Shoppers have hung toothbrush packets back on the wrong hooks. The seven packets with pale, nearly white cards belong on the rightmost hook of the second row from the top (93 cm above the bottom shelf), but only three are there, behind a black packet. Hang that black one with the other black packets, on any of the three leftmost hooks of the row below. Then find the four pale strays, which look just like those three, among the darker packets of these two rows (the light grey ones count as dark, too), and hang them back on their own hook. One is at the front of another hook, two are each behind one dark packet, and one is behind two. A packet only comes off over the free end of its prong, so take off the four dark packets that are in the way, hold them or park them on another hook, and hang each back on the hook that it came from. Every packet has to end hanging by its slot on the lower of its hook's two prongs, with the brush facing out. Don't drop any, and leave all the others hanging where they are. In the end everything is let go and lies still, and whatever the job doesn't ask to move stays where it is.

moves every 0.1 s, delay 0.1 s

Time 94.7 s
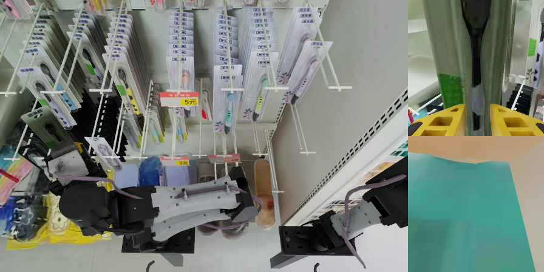C560 R647648359502556583600502496094 L425639325448498585585504552018

L513508507500498497490
L506507511500505497490
L504504513500508498490
L500503509500506499490
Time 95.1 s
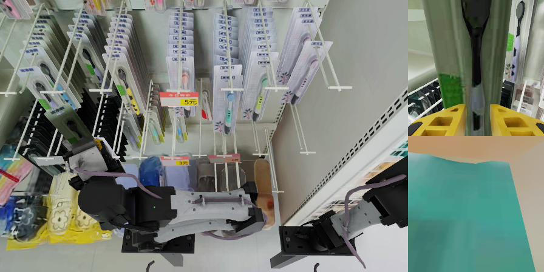C560 R647648359502556583600502496094 L432641330456499590590501544018

L497503509500507499490
L495503509499508499490
L495505510499510498490
L495505506499507498490
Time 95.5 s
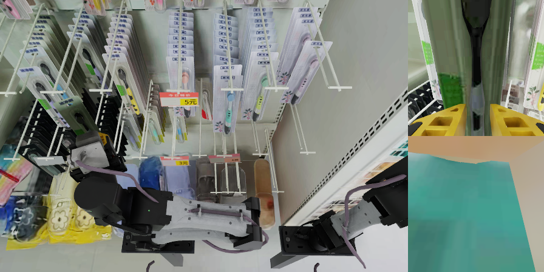C560 R647648359502556583600502496094 L433640333466500594594501534018

L493501508499509498490
L491497512499514498490
L492498510500511498490
L496500505500506499490
